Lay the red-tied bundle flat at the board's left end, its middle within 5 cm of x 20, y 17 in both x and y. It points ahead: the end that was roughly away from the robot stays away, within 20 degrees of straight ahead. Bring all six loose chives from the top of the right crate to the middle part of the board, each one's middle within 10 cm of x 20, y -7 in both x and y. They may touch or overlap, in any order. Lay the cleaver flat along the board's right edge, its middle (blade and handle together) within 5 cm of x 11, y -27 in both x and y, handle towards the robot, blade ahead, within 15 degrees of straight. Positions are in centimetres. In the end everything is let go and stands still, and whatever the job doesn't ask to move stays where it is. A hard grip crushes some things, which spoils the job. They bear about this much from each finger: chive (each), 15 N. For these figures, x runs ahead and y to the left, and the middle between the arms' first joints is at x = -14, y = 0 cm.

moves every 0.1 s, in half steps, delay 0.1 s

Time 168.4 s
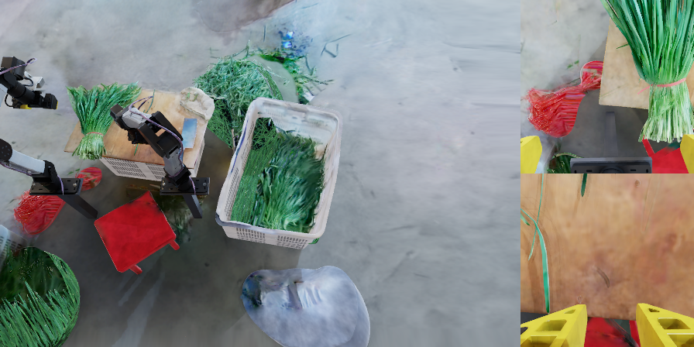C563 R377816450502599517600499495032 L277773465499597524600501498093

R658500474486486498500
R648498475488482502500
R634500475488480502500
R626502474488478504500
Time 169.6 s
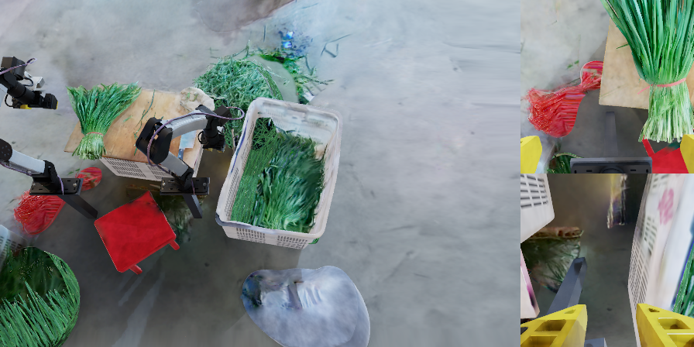C563 R453818441501600500599499484032 L277773465499597524600501498093

R651530481508480501500
R647542471508482501500
R637558456508484499500
R630570449508486499500
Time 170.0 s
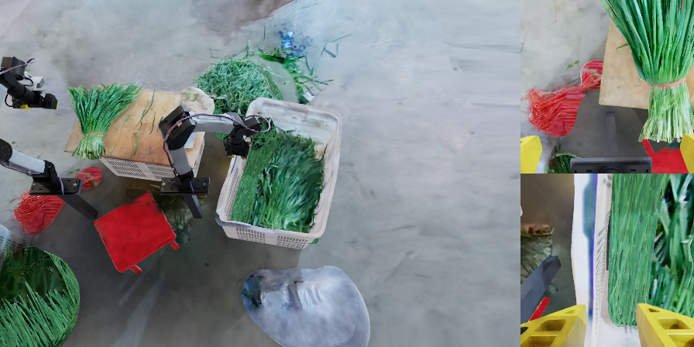C563 R477825434499600499599501485032 L277773465499597524600501498093

R621580440508486497500
R618586433505488495500
R613592429505488495500
R613596425503490495500
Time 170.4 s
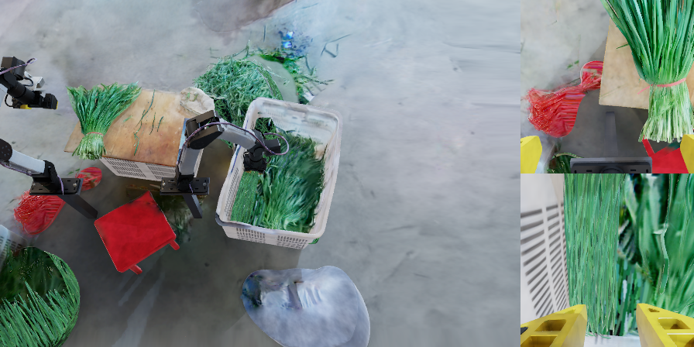C563 R494839422497600498599503485032 L277773465499597524600501498093

R594598438503490493500
R576600453503490493500
R549590473503490495500
R535582489505492495500
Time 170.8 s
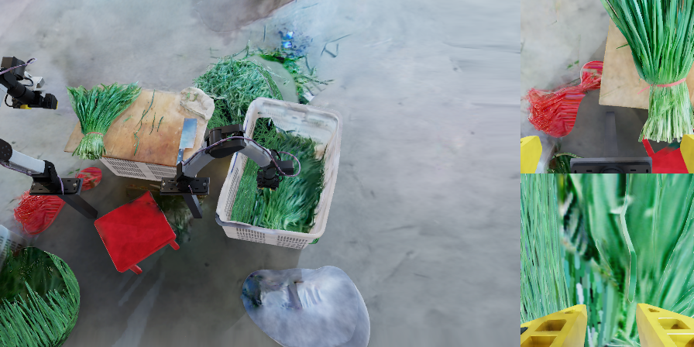C563 R507856411497600497599502484032 L277773465499597524600501498093

R524566499505492495500
R516556502505494495500
R515544504506494497500
R513538504506496497500
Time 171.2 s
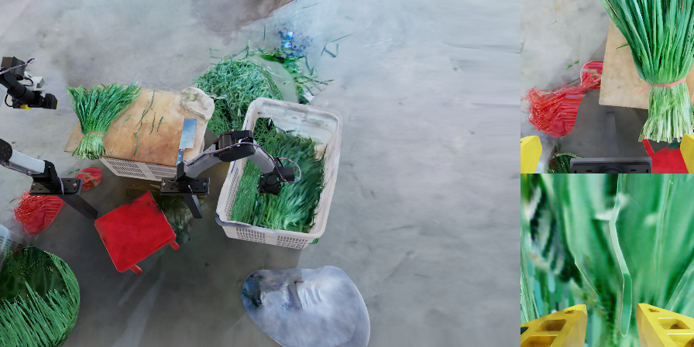C563 R509867410498600497599502487032 L277773465499597524600501498093

R511530505506496499500
R507526505506496499500
R505520503506496499500
R503518504506498501500
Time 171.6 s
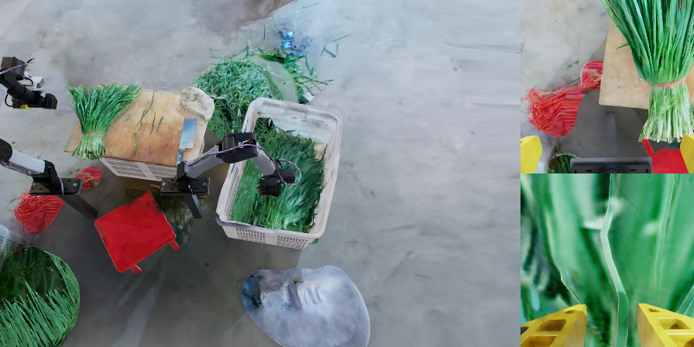C563 R510871410499600497599500487032 L277773465499597524600501498093

R501514504506498501500
R499512504507498503500
R499508504507498503500
R499508504507498503500
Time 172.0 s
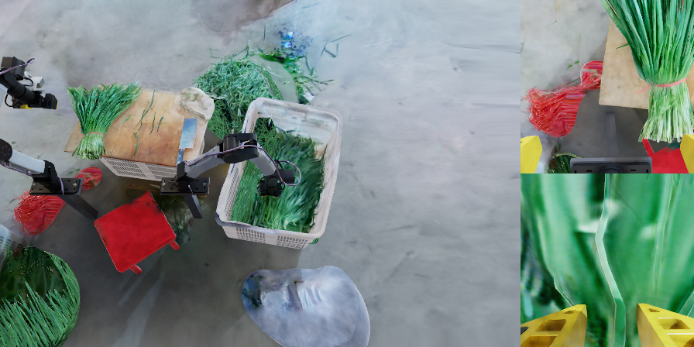C563 R511872410500600497599500487032 L277773465499597524600501498093

R497508505507498503500
R496508503507498503500
R496506503507498503500
R496504503
R496504503
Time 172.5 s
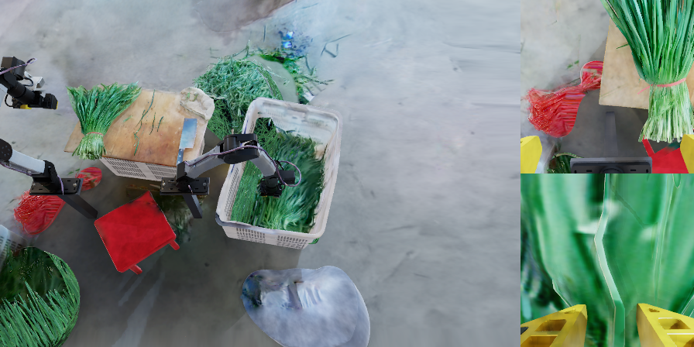C563 R511873410500600498599500488032 L277773465499597524600501498093

R497504505
R496504503
R496504503
R498504502
R499504504
R496502503
R496502503
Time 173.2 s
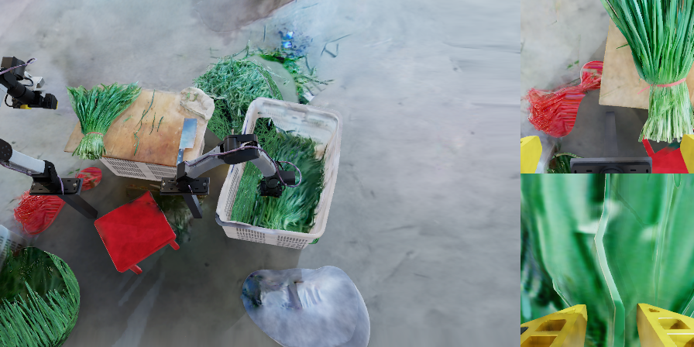C563 R511873410499600499599501488032 L277773465499597524600501498093

R498502502
R500502502500500500476
R502502502500500500476
R494502501501500504487
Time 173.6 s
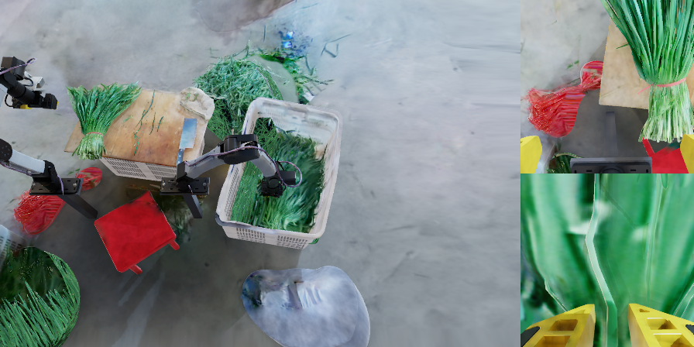C563 R513873410501600500599499488016 L277773465499597524600501498093

R486502498499500506500
R486502498
R488502498
R486474498
R486448498
R486404498
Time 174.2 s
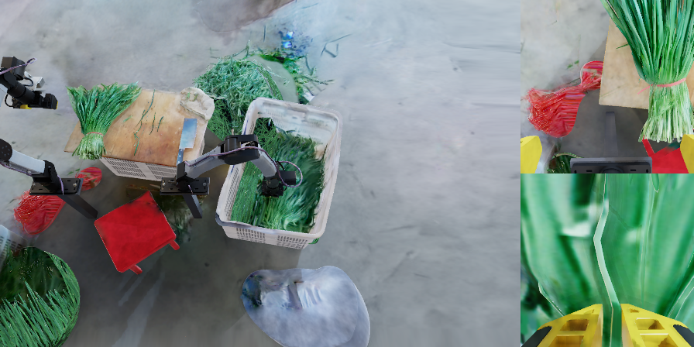C563 R513873410501600500599499488011 L277773465499597524600501498093

R490362497
R504326497
R510314497497500494500
R508330497
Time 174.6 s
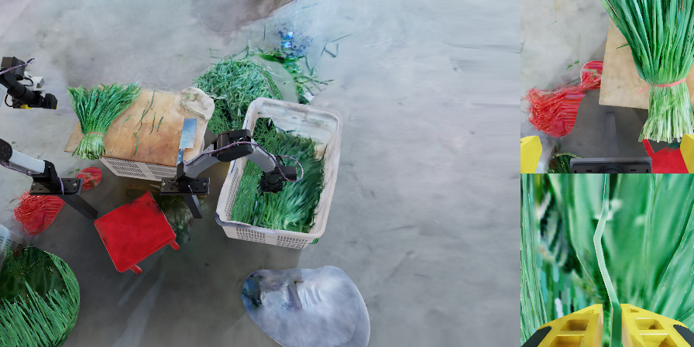C563 R511858410497600501599503488011 L277773465499597524600501498093

R501350496
R495396495
R491432495
R493456495
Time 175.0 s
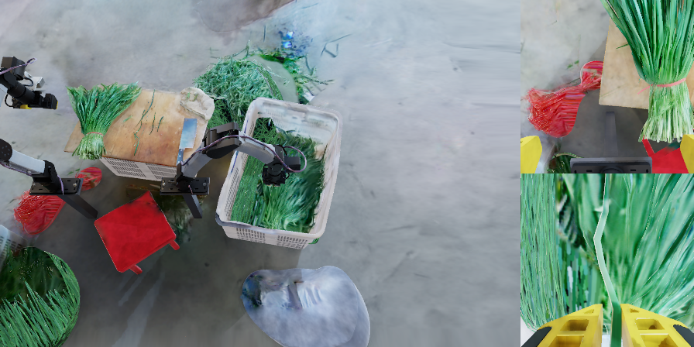C563 R512841410497600501599503488011 L277773465499597524600501498093

R499462496
R507462495497500492500
R509462495499500490500
R512464496499500490500
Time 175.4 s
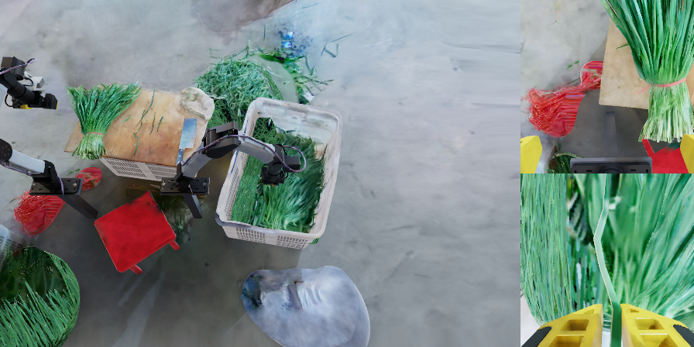C563 R510840410495600501599505488011 L277773465499597524600501498093

R512472496497500490500
R506488497
R501500496
R499504496
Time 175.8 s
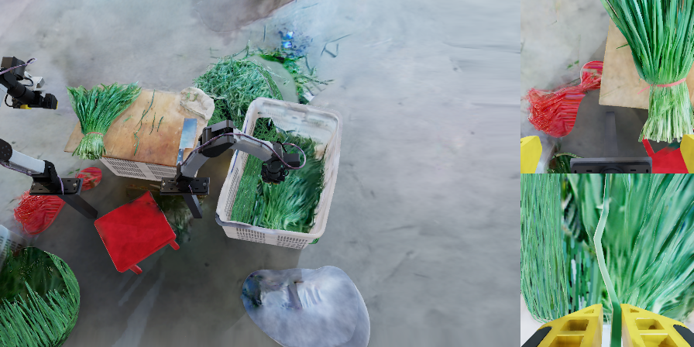C563 R512836410499600500599501488011 L277773465499597524600501498093

R500504498
R500504500
R500504500
R498504500
